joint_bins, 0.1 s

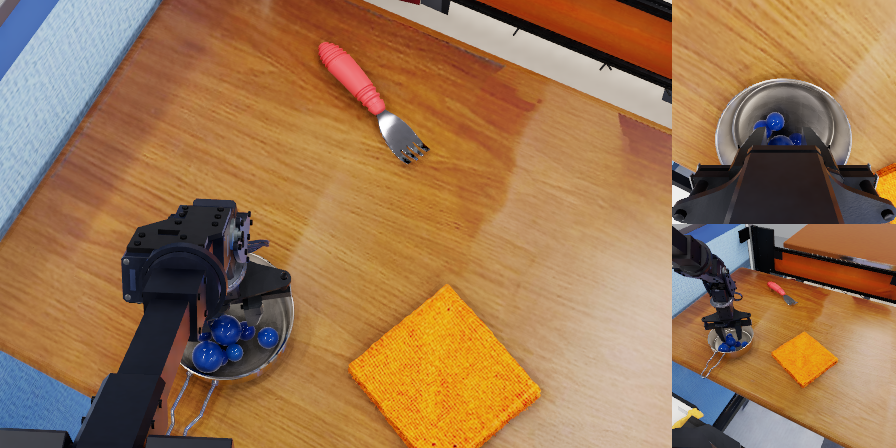R joints 25 10 32 1 44 -14, 256 123 29, 2 2 -100, 59 -81 0, 28. Camera 58 -77 779, 37 20 -91, 47 -88 0

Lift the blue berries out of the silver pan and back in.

128 129 127 128 129 128 128
